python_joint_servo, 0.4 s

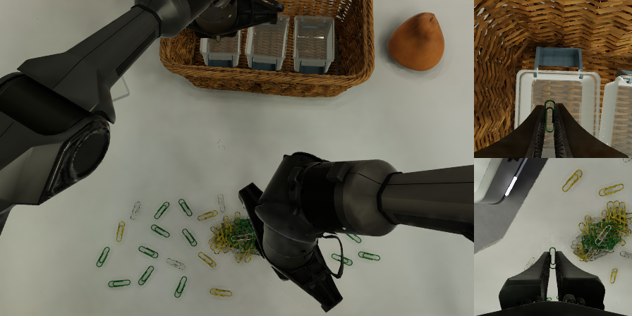R joints 57 109 -53 -3 39 114, 169 -57 45, -1 0 -100, 83 56 -1, 6. L joints -32 148 -131 14 59 -37, 512 24 63, 36 0 -93, -5 -100 -2, 6. Camera -8 -1 724, 43 0 -91, -2 -100 -1
right.servo_j([1.002, 1.895, -0.919, -0.058, 0.688, 1.998])
right.gripper.move(0.006)
left.servo_j([-0.556, 2.587, -2.286, 0.245, 1.038, -0.640])
left.gripper.move(0.006)

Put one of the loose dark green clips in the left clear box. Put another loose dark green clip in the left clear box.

right.servo_j([0.887, 1.867, -1.033, -0.136, 0.764, 1.765])
right.gripper.move(0.000)
left.servo_j([-0.558, 2.595, -2.280, 0.259, 1.010, -0.652])
left.gripper.move(0.019)
